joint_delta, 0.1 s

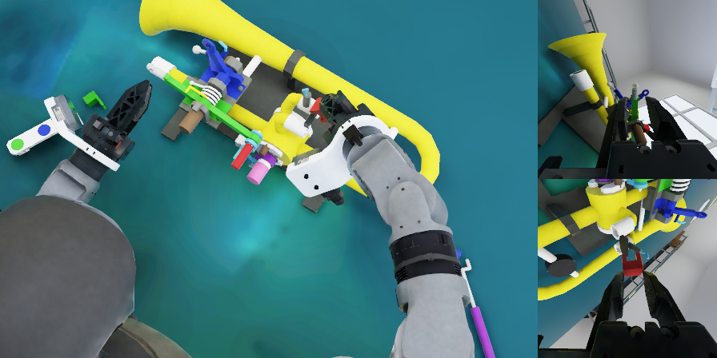R joints -87 -69 77 9 -21 -23 21, 392 -96 185, 60 51 -61, 12 70 70, 23. L joints -2 14 4 -11 -91 12 -11, 339 148 150, 95 -22 21, -24 -16 96, 25. Camera 6 -175 949, 33 14 -93, 40 -92 0

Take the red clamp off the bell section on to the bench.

R502496499488507508504483 L500500500500500500500499
